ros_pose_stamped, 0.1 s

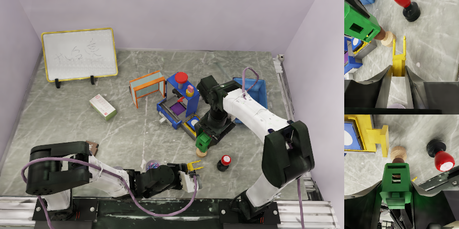R 228 -162 106, 0 -4 -100, -70 -71 2, 46. L 135 -90 56, 46 -79 -40, -84 -24 -49, 24. Camera -175 -14 938, 52 -3 -86, 1 -100 4
right_pose: {position: {x: 0.2277, y: -0.1618, z: 0.1056}, orientation: {x: 0.926, y: -0.378, z: 0.009, w: 0.016}}
right_gripper: {position: 0.0461}
left_pose: {position: {x: 0.1350, y: -0.0902, z: 0.0561}, orientation: {x: 0.582, y: -0.603, z: 0.531, w: 0.127}}
left_gripper: {position: 0.0238}

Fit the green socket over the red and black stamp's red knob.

right_pose: {position: {x: 0.2211, y: -0.1693, z: 0.1431}, orientation: {x: 0.919, y: -0.395, z: 0.015, w: 0.010}}
right_gripper: {position: 0.0330}
left_pose: {position: {x: 0.1342, y: -0.0992, z: 0.0532}, orientation: {x: 0.519, y: -0.642, z: 0.549, w: 0.134}}
left_gripper: {position: 0.0083}
